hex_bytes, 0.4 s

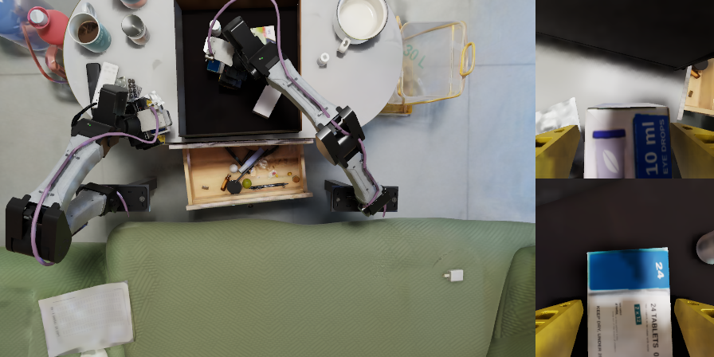R -39 1067 242, -46 88 12, 26 1 96, 81. L -240 1063 72, 48 87 13, 29 -2 -96, 76. Camera 1101, 7 99 -8, 100 -7 0

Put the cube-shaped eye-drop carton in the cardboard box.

80080080080080080021F7FF8018047F97F37FF5C7
